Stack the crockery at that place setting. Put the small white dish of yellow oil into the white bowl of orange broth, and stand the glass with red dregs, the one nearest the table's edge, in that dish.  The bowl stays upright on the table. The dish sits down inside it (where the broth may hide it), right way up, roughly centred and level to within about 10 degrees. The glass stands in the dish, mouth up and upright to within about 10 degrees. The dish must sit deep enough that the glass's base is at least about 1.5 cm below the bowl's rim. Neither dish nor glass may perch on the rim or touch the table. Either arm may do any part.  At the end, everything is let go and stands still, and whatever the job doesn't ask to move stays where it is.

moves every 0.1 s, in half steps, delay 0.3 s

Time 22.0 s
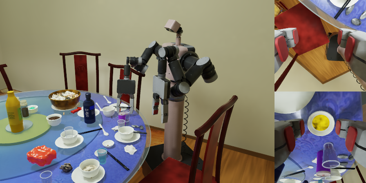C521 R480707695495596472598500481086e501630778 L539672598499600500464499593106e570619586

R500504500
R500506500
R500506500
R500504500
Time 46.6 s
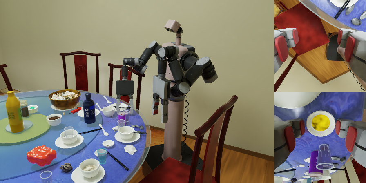C521 R480709695501595468600499498086e499631781 L539672598499600500464499593106e570619586

R500504500
R500504500
R500500500
hold
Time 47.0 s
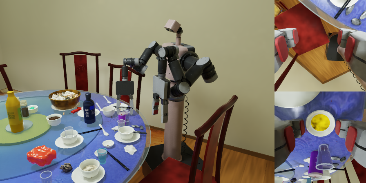C521 R480710694501595467600499499086e499631781 L539672598499600500464499593106e570619586

hold
R500498500
R499496502
hold
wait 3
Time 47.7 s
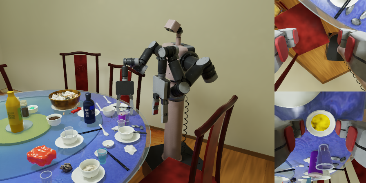C521 R480710694501595467600499499086e499631781 L539672598499600500464499593106e570619586

R500500500500500500472
R500500500500500500472
hold
R500500500500500500507
R501500498
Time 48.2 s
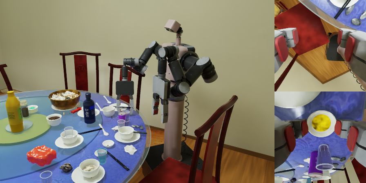C521 R480710694501595467600499499057e499631781 L539672598499600500464499593106e570619586

R500500500500500500506
hold
hold
hold
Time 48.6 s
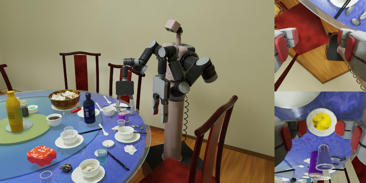C521 R480710695501595468600499499060e499631781 L539672598499600500464499593106e570619586

hold
R500500500500500500507
hold
hold
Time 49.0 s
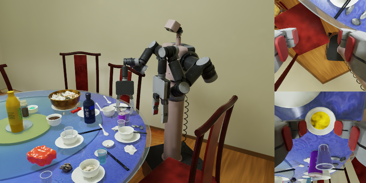C521 R480710694501595467600499499059e499631781 L539672598499600500464499593106e570619586

hold
hold
R500500500500500500507
hold
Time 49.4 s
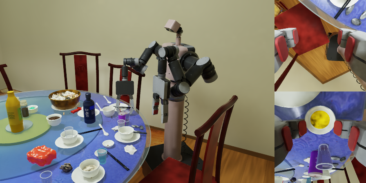C521 R480709694501594467600499499059e499631781 L539672598499600500464499593106e570619586

R500500500500500500505
hold
hold
hold
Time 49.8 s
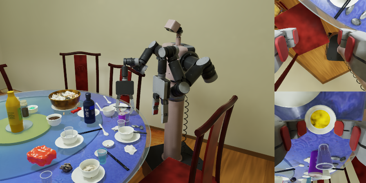C521 R480709694500594467600499499058e499631781 L539672598499600500464499593106e570619586

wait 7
R500494500
R500490500
R500490500
R498490499
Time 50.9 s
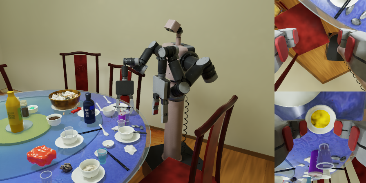C521 R480709694500594467600499499059e499631781 L539672598499600500464499593106e570619586

R501494498
hold
hold
hold
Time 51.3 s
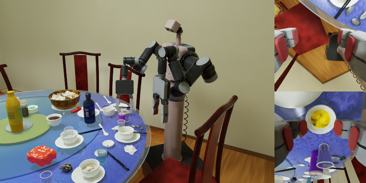C521 R479708695500595468600499499059e499630781 L539672598499600500464499593106e570619586

R499488502500502500500
R499476502500504500500
R499460502498506499500
R499446502498510499500
R496444501497512501500
R494444500496512501500
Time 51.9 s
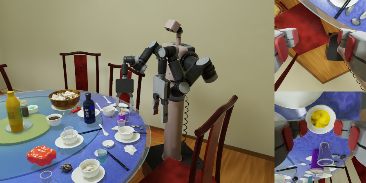C521 R479704696500595468600499497059e499629781 L539672598499600500464499593106e570619586

R483460500496514499500
R473472499496518499500
R473486499496516499500
R473494497497514501500e488490511
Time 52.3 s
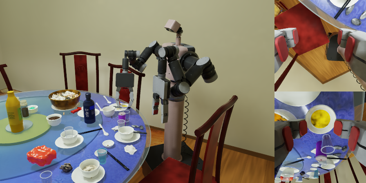C521 R478693696497594466599499487059e497626781 L539672598499600500464499593106e570619586

R477498498498512499500e488488511
R473498499498512499500
R473498497498514499500
R477498498498512499500
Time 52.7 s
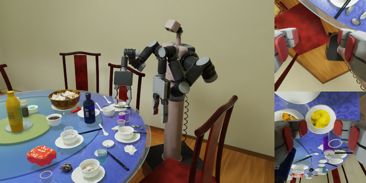C521 R473690695494593464597497476059e496624781 L539672598499600500464499593106e570619586

R477498498498510499500
R473498497497512501500
R475498498497512501500
R477498498498512499500
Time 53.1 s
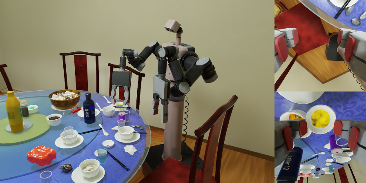C521 R468690695491593464594497467059e495623782 L539672598499600500464499593106e570619586

R473498497496514499500e492488506
R477498498496512499500e491490507
R477498500498512499500
R473498497498514499500
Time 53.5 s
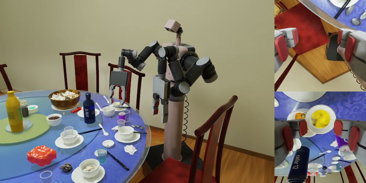C521 R462689694487592463591496458059e495622782 L539672598499600500464499593106e570619586

R475498498498512499500
R479498499498510499500
R478498496498512499500
R480498497498512499500
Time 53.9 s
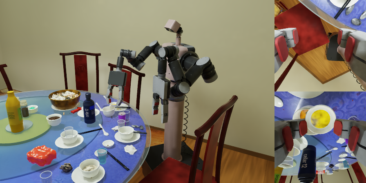C521 R457689694484591463586494450059e494621782 L539672598499600500464499593106e570619586

R485498499498506499500
R487500500500506500500
R485500499500508500500
R486498497497508501500e494490506
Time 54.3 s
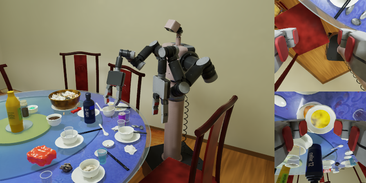C521 R452689693482591463582493443059e494619782 L539672598499600500464499593106e570619586

R486498497498508499500e493490508
R487498502
R492500499500502500500
R492504499500504500500
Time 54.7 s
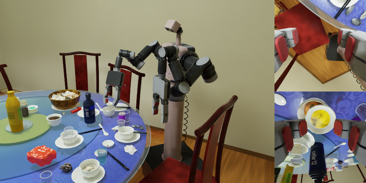C521 R450688692480590463579492439059e494618782 L539672598499600500464499593106e570619586

R492504499
R494504500498502499500
R494504500
R494504500500502500500
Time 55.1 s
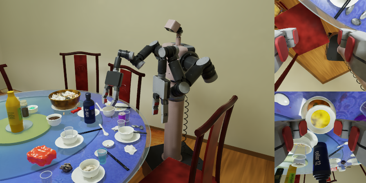C521 R448689693479591463577492437059e494617781 L539672598499600500464499593106e570619586

R496502501
R496502499
R496504499
R497504501
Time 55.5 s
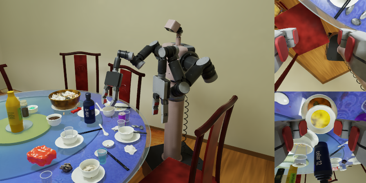C521 R446689693479590463576492436059e494617781 L539672598499600500464499593106e570619586

R498504499
R498504499
R497504501
R497504501500502500500
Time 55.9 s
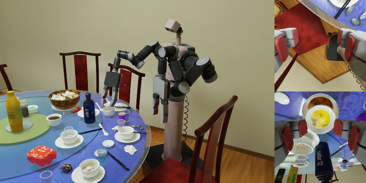C521 R445690693478590463576492435059e494616781 L539672598499600500464499593106e570619586

R496504501
R498504499
R498504499
R498504499
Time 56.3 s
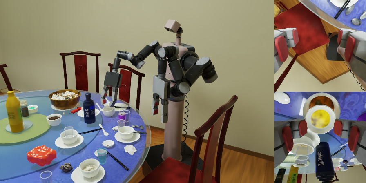C521 R445691693478590463576492435059e494617781 L539672598499600500464499593106e570619586

hold
hold
hold
hold
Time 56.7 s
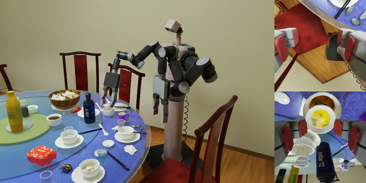C521 R444691693478590463575492434059e494617781 L539672598499600500464499593106e570619586

hold
R500502500
R501504498
R501504498
R501506498
R501506498
R503504499
hold
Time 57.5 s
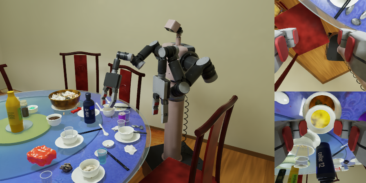C521 R444692692478590463575491434059e494617781 L539672598499600500464499593106e570619586

R500504500
R501506498
R501506498
R500504500
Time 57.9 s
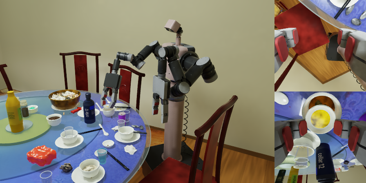C521 R444693692478590463575491434059e494617781 L539672598499600500464499593106e570619586

R503504499
R503504499
R501504498
R500504500
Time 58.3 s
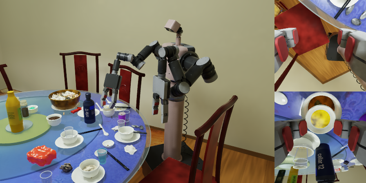C521 R444694692478590463575492435059e495618781 L539672598499600500464499593106e570619586

R500504500
R500506500
R500506500
R500504500
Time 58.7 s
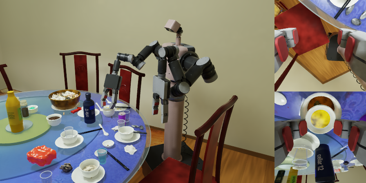C521 R445695691478590463575492435059e495618781 L539672598499600500464499593106e570619586

R500500500
hold
hold
hold
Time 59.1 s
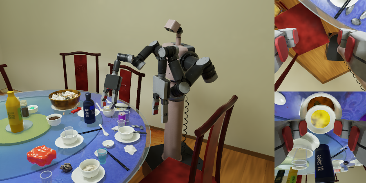C521 R445695691478590463575492435059e495619781 L539672598499600500464499593106e570619586

R500500500500500500516
R500496500500500500516
R500496500500500500505
hold
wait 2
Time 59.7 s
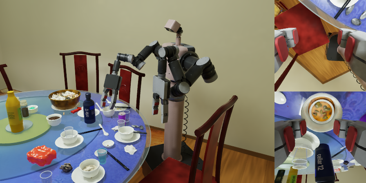C521 R444695691478590463575492435071e495618781 L539672598499600500464499593106e570619586

R507482505500496500500
R514464509499492502500
R518470502499490504500
R521486495499490502500
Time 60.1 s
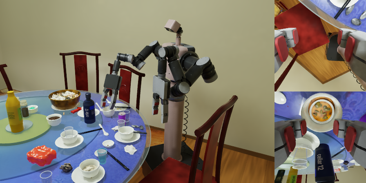C521 R445694691478590463576492435072e495618781 L539672598499600500464499593106e570619586

R525492494499490502500
R524490494497490501500
R522492493497492501500
R522494493499492502500
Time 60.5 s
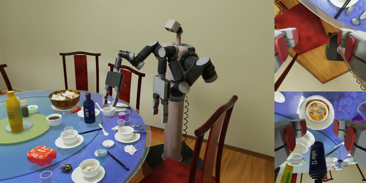C521 R450689691480590460580492441073e494619782 L539672598499600500464499593106e570619586

R525496490499490502500
R525496490499490502500
R527498490499490502500
R525496490499490502500
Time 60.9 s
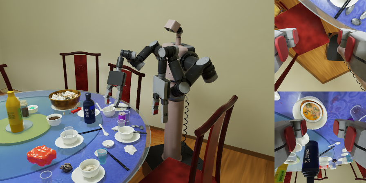C521 R455687689481589458584492447073e494621783 L539672598499600500464499593106e570619586

R525496490499490502500
R520496492499492502500
R520498492499492502500
R522496491499490502500
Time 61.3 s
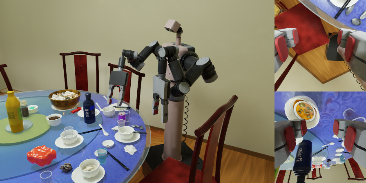C521 R460686687483588456588493453073e494622783 L539672598499600500464499593106e570619586

R524496492499490502500
R527496490499490502500e511514493
R527496490499490502500e512514491
R527496489497490501500
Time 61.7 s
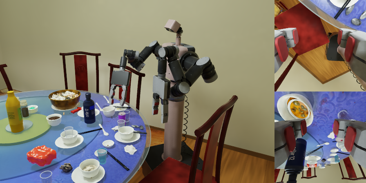C521 R465685685485588455591494459073e494623783 L539672598499600500464499593106e570619586

R520496492499492502500
R520498492499492502500
R523496489499490502500
R525496490499490502500
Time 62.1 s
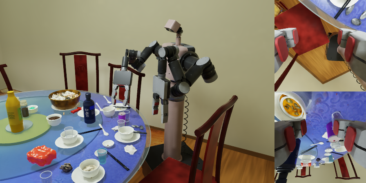C521 R470685684487587453594495466073e496625782 L539672598499600500464499593106e570619586

R527496490499490502500
R524496492499490502500
R520496490497492501500
R518498492498492499500
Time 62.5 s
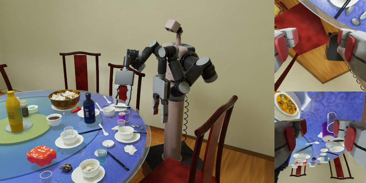C521 R474684682489587452596497471073e496625782 L539672598499600500464499593106e570619586

R511500498e509506493
R508502496499496502500e510508491
R512504489499494502500
R512506491
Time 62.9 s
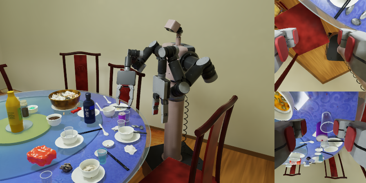C521 R479684680492587451598497479073e497626781 L539672598499600500464499593106e570619586

R509506493500496500500
R509504493499494502500
R508504494499494502500
R508504494
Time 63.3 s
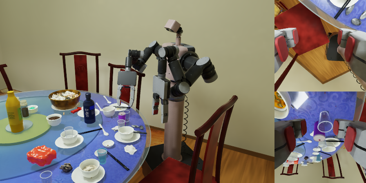C521 R481684679493586450598498482073e498627780 L539672598499600500464499593106e570619586

R506504494500498500500
R506504496
R503504497500498500500
R499504496
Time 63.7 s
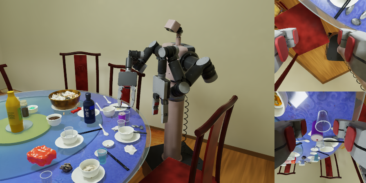C521 R483685677494586450599499485073e498627780 L539672598498600500464499593106e570619586

R499506497500498500500
R501504498
R501504498
R499504497499498502500
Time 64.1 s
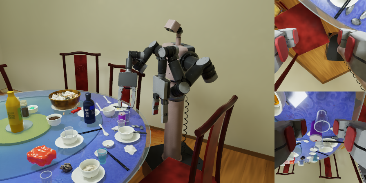C521 R483686676494586449599499487072e499628780 L539672598498600500464499593106e570619586

R499504497
R501504498
R501504498
R501504498
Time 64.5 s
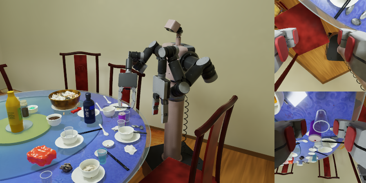C521 R484687676495586449599499488072e499628780 L539672598498600500464499593106e570619586

R501504498500498500500
R499504497
R499504497
R501504498
